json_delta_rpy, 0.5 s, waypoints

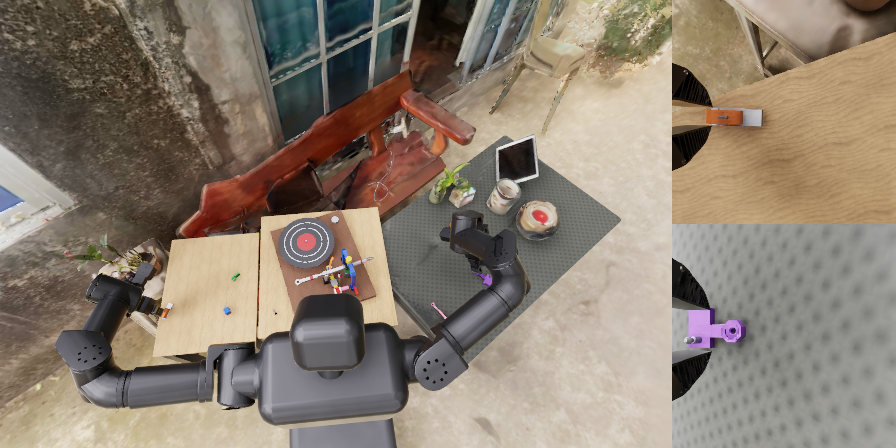R 350 -597 59, -30 -36 -89, 77 -64 0, 33. L 283 629 75, 3 -1 -100, -34 -94 0, 16. Camera -93 -20 1300, 49 -3 -87, -9 -100 -2

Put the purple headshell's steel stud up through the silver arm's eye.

{"right": {"position": {"x": -1.4, "y": -2.6, "z": -32.2}, "rotation": {"roll": 0.0, "pitch": -0.2, "yaw": -0.2}, "grip": 0.45}, "left": {"grip": 0.16}}
